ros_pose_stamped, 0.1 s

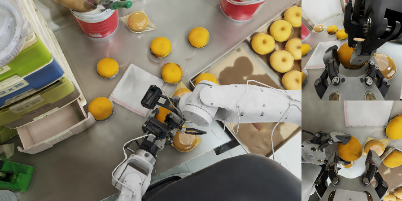R 367 -127 93, 22 23 -95, 60 -80 -5, 90. L 365 -115 75, 58 -78 -22, -81 -57 -11, 78. Camera 197 23 1001, 26 -12 -96, -42 -91 0
right_pose: {position: {x: 0.3673, y: -0.1273, z: 0.0925}, orientation: {x: -0.938, y: -0.308, z: -0.143, w: 0.073}}
right_gripper: {position: 0.0905}
left_pose: {position: {x: 0.3652, y: -0.1152, z: 0.0754}, orientation: {x: 0.677, y: -0.389, z: 0.572, w: 0.250}}
left_gripper: {position: 0.0775}

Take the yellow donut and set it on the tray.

right_pose: {position: {x: 0.3650, y: -0.1216, z: 0.0785}, orientation: {x: -0.937, y: -0.310, z: -0.141, w: 0.075}}
right_gripper: {position: 0.0900}
left_pose: {position: {x: 0.3655, y: -0.1151, z: 0.0754}, orientation: {x: 0.677, y: -0.389, z: 0.572, w: 0.250}}
left_gripper: {position: 0.0749}
